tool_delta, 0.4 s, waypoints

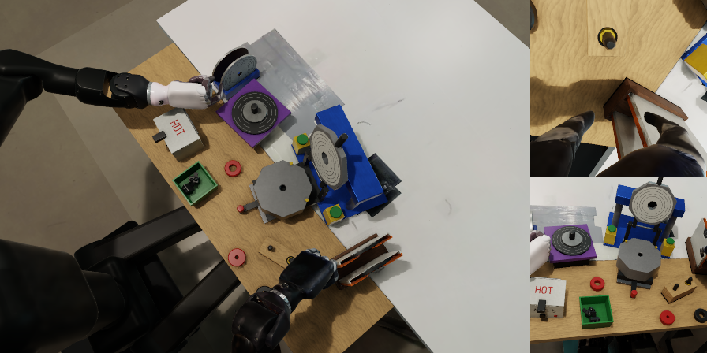R 97 805 18, 27 96 5, 42 -17 89, 44, tips -19 77 183, -19 137 191, -27 87 128, -44 92 126, -64 97 121. L -133 822 486, 59 25 77, 78 7 -62, 19, tips -2 106 163, -4 150 168, 13 111 115, 30 104 112, 46 110 111. Camera 917, -1 96 27, 100 1 0

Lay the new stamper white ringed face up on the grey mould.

R500500500500500500505t500501500i500499500 L490499502502500499506t500500500i500500500
